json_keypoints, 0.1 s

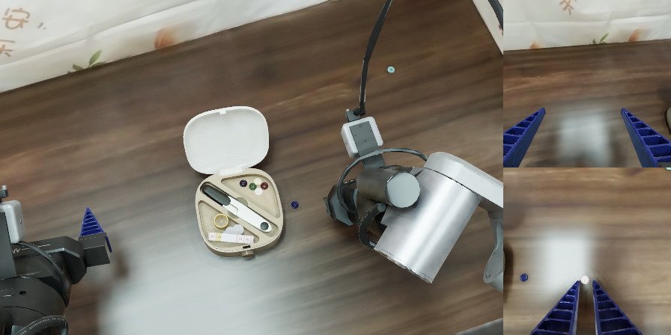R 382 -195 16, 47 0 -88, 0 -100 0, 20. L 439 218 115, 81 -13 -57, -14 -99 2, 103. Camera 153 38 881, 34 -11 -94, -31 -95 0
{"right": {"points": [325.0, -195.5, 122.1, 381.6, -175.3, 16.3, 381.6, -215.5, 16.3]}, "left": {"points": [341.8, 233.5, 182.8, 430.5, 156.9, 115.9, 448.3, 279.0, 113.5]}}

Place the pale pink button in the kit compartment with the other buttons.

{"right": {"points": [326.1, -194.6, 116.4, 382.6, -174.8, 10.5, 382.7, -214.3, 10.5]}}
